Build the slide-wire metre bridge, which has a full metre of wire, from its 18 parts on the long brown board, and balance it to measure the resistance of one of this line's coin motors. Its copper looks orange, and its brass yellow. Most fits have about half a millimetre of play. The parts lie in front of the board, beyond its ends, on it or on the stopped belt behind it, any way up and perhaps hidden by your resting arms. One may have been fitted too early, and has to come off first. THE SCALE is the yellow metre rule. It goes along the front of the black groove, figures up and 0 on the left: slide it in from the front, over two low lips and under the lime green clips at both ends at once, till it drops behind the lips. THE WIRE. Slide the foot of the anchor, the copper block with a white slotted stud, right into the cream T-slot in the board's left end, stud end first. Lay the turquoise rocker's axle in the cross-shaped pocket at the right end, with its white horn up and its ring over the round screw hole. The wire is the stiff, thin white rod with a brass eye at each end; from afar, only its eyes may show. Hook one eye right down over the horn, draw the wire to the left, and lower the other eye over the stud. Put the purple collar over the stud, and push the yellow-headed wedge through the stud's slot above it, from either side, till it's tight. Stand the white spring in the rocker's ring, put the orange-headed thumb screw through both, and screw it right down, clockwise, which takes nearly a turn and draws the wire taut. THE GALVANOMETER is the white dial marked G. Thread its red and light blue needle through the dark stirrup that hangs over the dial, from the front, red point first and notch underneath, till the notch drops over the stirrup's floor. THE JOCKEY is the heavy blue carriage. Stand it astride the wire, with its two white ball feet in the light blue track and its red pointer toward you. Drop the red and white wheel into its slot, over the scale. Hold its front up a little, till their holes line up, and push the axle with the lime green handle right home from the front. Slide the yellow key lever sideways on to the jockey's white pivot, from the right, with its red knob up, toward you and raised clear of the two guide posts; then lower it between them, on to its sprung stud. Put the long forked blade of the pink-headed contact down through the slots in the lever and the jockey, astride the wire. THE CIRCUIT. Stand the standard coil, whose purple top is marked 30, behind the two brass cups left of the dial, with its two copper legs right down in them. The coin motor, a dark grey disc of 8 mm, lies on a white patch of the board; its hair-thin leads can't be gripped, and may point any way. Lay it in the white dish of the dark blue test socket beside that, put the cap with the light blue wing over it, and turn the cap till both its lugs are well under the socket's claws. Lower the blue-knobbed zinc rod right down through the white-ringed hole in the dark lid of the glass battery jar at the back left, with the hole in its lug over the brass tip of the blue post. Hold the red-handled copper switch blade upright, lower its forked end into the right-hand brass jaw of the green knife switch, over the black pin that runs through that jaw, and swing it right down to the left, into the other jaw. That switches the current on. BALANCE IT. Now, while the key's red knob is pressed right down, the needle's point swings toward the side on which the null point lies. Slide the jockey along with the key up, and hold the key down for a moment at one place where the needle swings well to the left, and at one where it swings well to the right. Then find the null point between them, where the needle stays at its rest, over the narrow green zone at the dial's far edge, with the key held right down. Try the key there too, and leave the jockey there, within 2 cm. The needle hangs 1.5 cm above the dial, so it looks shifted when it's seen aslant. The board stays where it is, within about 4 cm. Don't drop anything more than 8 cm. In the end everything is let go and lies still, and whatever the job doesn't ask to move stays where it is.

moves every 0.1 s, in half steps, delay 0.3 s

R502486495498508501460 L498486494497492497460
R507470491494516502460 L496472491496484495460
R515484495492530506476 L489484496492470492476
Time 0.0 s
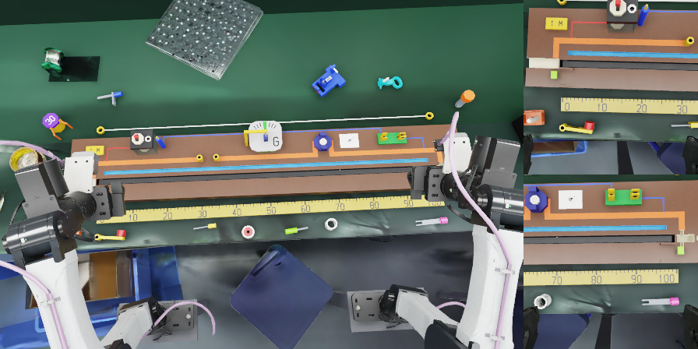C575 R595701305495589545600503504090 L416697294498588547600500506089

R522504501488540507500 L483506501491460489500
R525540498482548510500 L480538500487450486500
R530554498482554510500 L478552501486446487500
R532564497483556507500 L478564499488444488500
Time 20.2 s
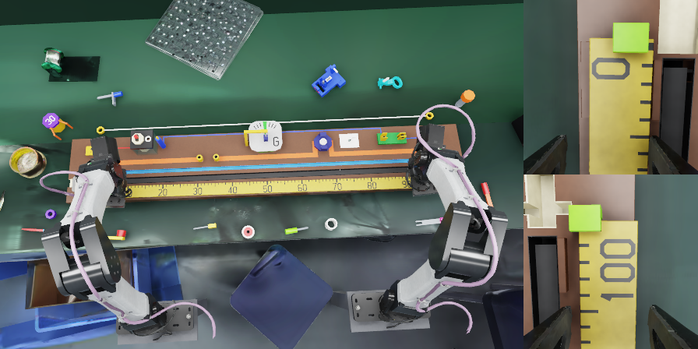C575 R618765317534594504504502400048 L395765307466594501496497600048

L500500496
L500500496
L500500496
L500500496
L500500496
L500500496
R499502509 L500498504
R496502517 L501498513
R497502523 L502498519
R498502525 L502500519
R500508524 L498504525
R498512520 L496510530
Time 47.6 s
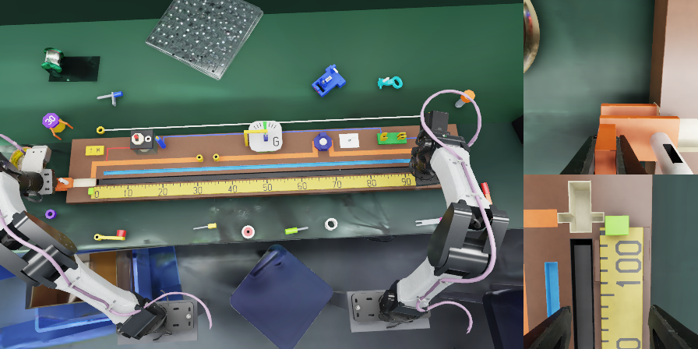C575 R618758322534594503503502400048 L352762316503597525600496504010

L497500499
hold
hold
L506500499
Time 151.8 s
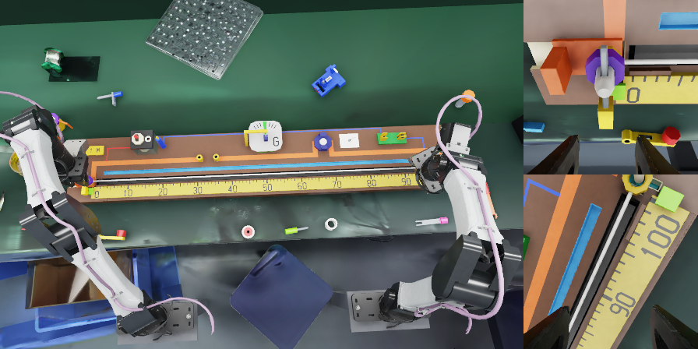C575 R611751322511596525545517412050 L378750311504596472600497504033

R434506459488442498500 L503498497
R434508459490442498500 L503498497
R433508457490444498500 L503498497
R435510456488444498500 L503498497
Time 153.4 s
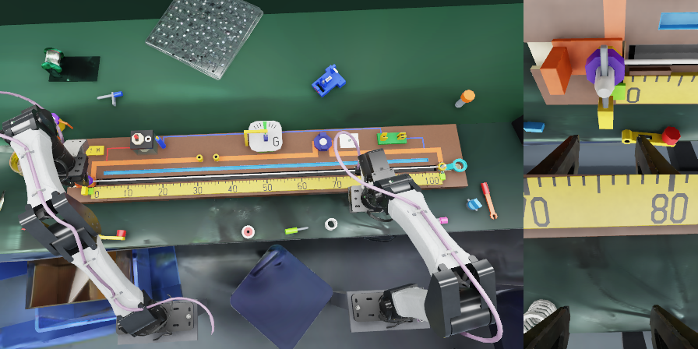C575 R570756300499599510600500505050 L378750311504596472600497504033

R463510466488466498500 L502500495
R467512469488470498500
R463512466488468498500
R472512471488474498500
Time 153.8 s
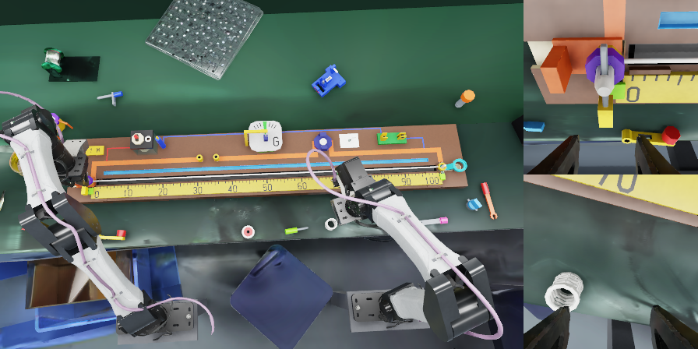C575 R561756296499600507596499528050 L378750311503596472600498504033

R481516476488482498500
R487522480488486498500
R487524480488486498500
R486524482491488499500
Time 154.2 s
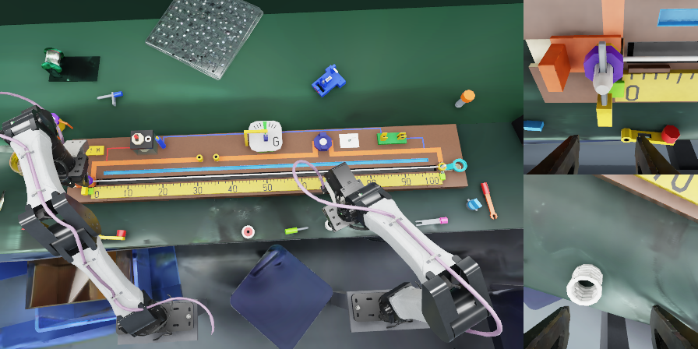C575 R556757292499600506591499542050 L378750310504596472600497504033

R486524482491488499500
R486526482491488499500
R489526481491490499500
R493522483491492499500
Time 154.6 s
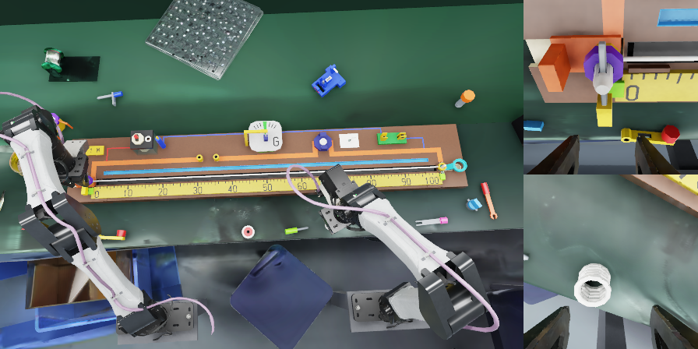C575 R554758291499600504588499547050 L378750310504596472600497504033

R496518486492494501500
R497516488492496501500
R499514487492496501500
R500514485491498499500
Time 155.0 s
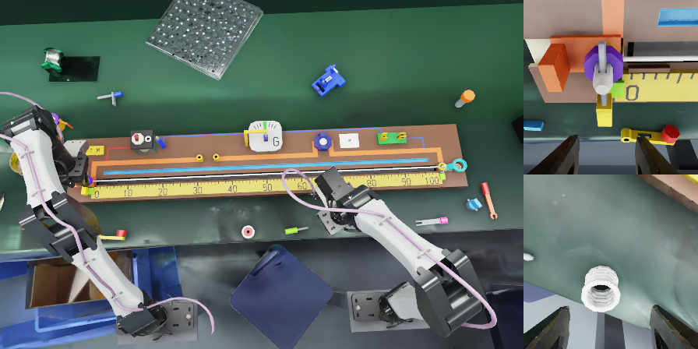C575 R552760290500600504586499550050 L378750310504596472600497504033

R500514485491498499500
R501512487491498499500
R501508491
R499502494
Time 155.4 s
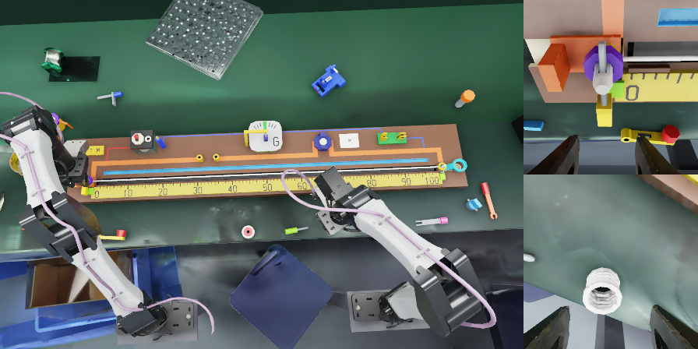C575 R552761290499600503586499551050 L378750310504596472600497504033

R501500497
hold
hold
hold
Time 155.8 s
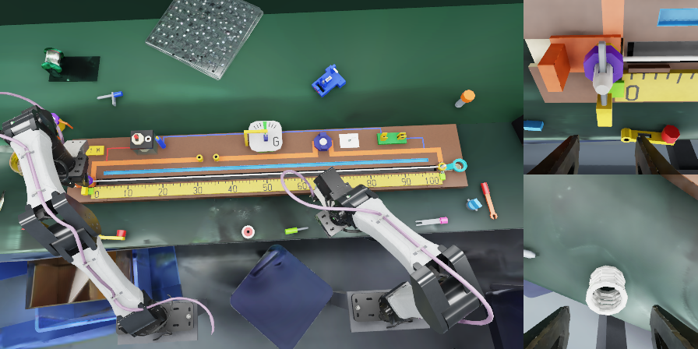C575 R552762289499600500586501552050 L378750310504596472600497504033

hold
hold
hold
hold
hold
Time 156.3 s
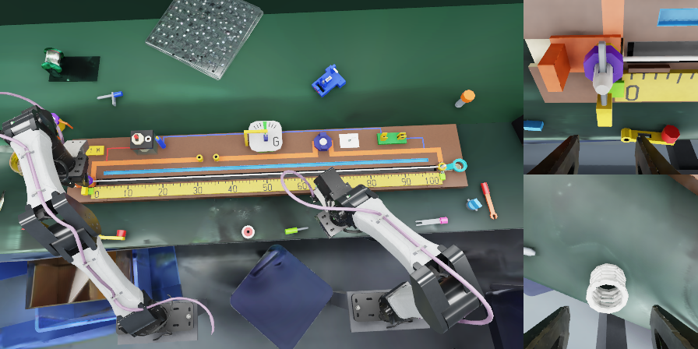C575 R552762289499600499586501552050 L378750310504596472600497504033

R500500500500512500500
R501502497499522498500
R500502496498532496500
R499504494497538497500
R498502496498530496500
R497500499499520498500
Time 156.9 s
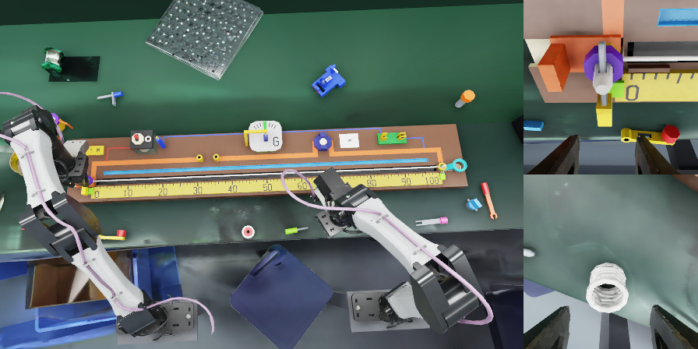C575 R552762289499600499587501549050 L378750310504596472600497504033

R496516500500510500500
R496532502502506499500
R496548502
R496558502
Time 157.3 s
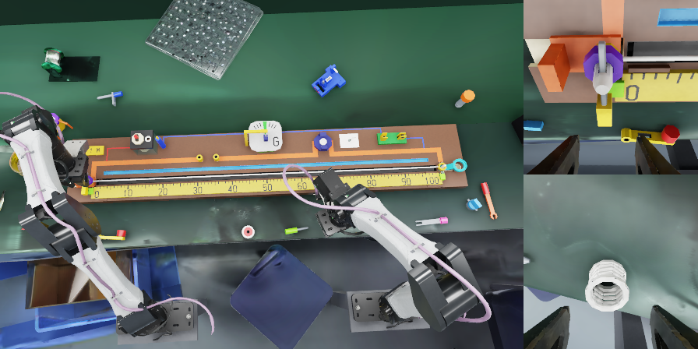C575 R552763288501600497593501537050 L378750310504596472600497504033

R494540507505502502500
R490520511508502503500
R488504514509502505500
R491500510506502504500
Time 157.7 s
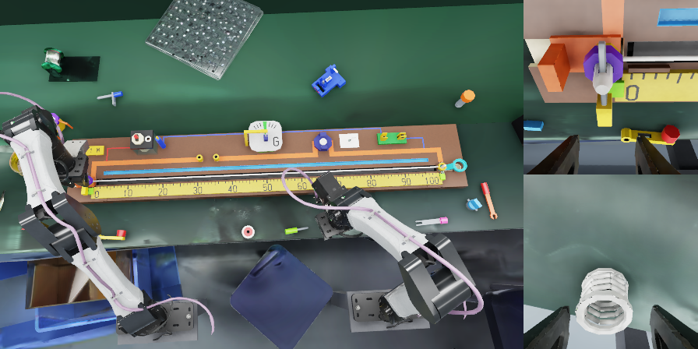C575 R553769286502600495594500535050 L378750310504596472600497504033

R494500507
R495500504
R497500503
hold
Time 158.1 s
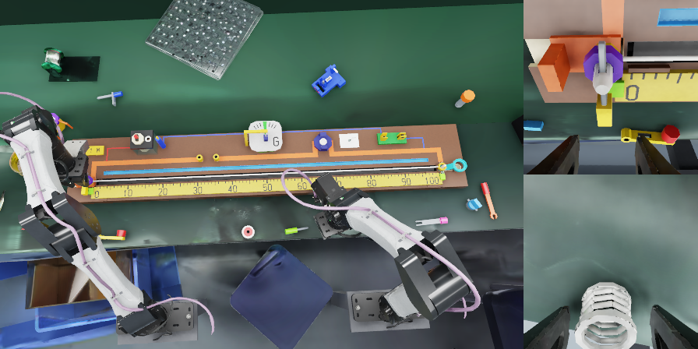C575 R553772287501600496594500535050 L378750310504596472600497504033

hold
hold
hold
R498498501502500499460
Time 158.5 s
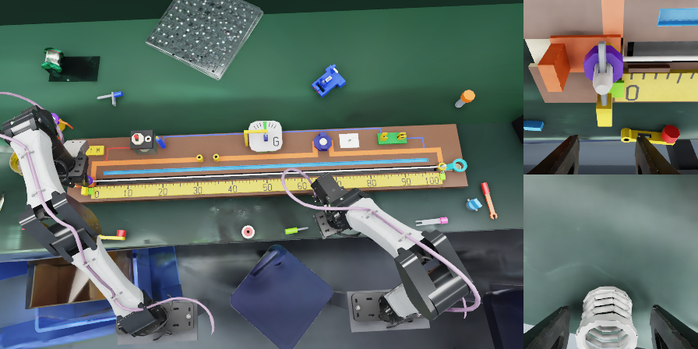C575 R552772288500600497594501535050 L378750310504596472600497504033

R500498500502500499460
R500498500502500499468
R501498502500500500471
R500498500500500500471
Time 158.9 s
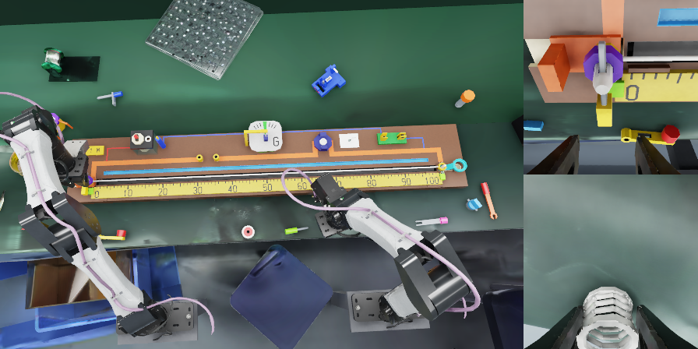C575 R552772287500600497594501534031 L378750310504596472600497504033

R500498500500500500471
R500468500
R500438500
R501440502
R496456506
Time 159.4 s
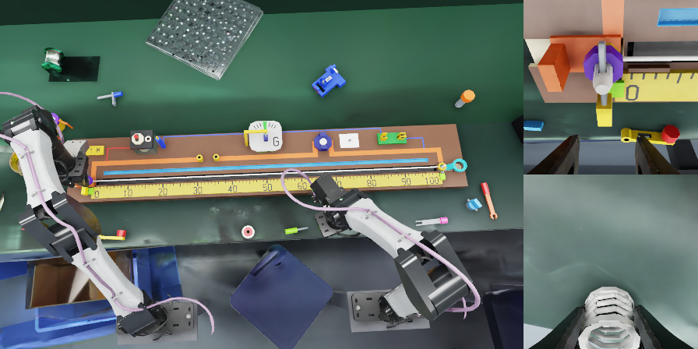C575 R552772287500600497594501534030 L378750310504596472600497504033

R502482499
R504494494
R502494499
R499494503
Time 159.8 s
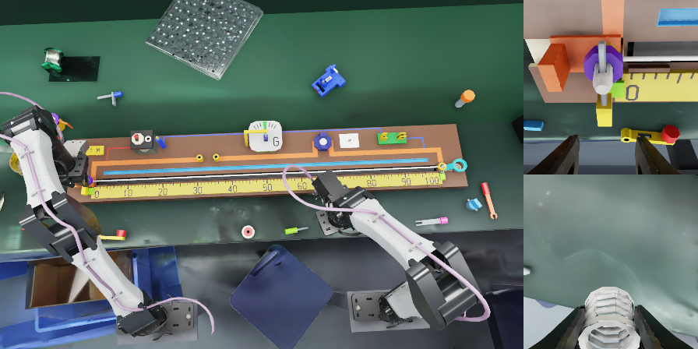C575 R552765288499600499594501534030 L378750310504596472600497504033

R497494503
R496496506
hold
hold
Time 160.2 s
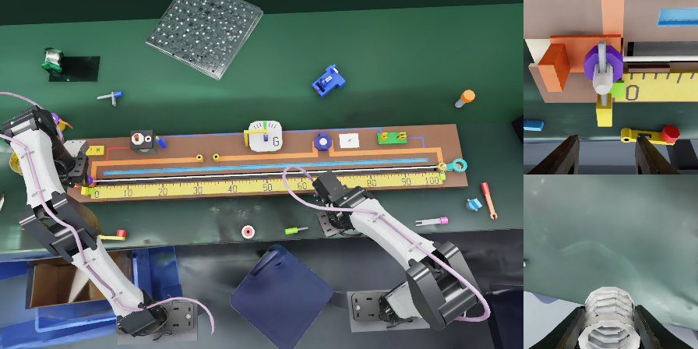C575 R552765287500600497594501534030 L378750310504596472600497504033

hold
hold
R520472502500496500490
R540442507500490500490
